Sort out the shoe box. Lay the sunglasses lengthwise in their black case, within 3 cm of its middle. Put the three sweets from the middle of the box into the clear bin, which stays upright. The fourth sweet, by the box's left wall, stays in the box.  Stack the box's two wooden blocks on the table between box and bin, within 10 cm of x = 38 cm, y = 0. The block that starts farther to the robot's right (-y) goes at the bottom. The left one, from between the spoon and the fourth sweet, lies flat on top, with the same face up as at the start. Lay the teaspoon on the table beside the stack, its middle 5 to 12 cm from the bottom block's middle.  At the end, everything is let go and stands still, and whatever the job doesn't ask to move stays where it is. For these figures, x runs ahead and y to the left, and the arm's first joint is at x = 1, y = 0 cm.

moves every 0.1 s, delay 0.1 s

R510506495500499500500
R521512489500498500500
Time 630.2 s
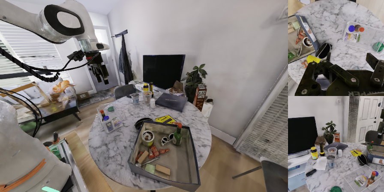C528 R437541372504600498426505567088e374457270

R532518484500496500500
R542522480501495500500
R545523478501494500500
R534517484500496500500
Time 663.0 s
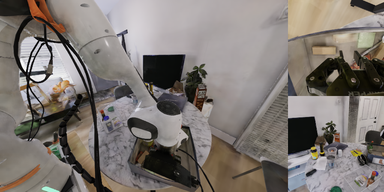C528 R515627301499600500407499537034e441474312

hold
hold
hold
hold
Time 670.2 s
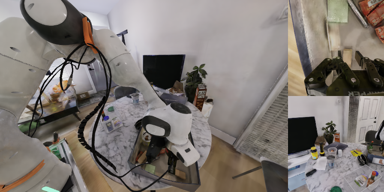C528 R523634300494599491536511593041e445488330

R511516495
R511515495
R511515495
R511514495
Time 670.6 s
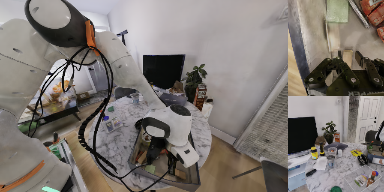C528 R523636300494599491536511593041e446489330

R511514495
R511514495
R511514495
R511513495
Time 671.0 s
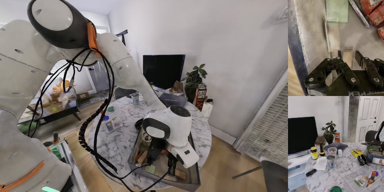C528 R524637300494599491536511593041e447490330

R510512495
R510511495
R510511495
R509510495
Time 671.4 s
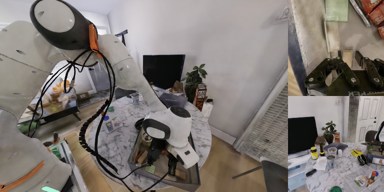C528 R524638300495599490536511593041e447491330

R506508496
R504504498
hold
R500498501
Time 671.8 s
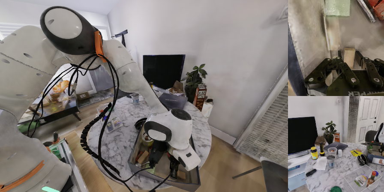C528 R526640299496599489536512592041e449494331

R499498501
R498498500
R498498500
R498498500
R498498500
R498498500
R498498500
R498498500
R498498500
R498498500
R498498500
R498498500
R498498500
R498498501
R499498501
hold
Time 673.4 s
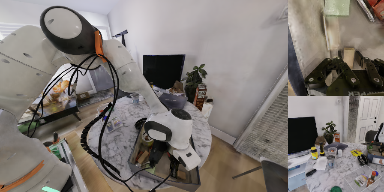C528 R526640299496599489536512592041e449494331

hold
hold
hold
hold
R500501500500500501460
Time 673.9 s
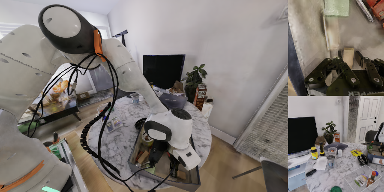C528 R526640299496599489537511592041e449494331

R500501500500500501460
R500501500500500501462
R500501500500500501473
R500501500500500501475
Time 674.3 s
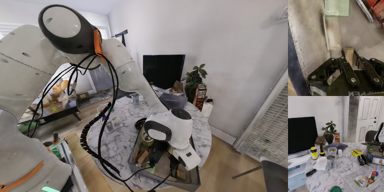C528 R526640299496599489537511592025e449494331

R500501500500500501475
R500501500500500501475
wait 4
R500496499
R500492499
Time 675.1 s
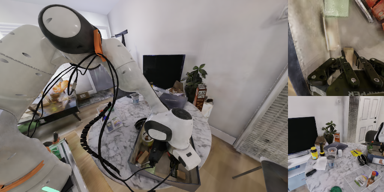C528 R526640299495599490537511592025e449494331

R500480499
R501469499
R501456500
R500447502
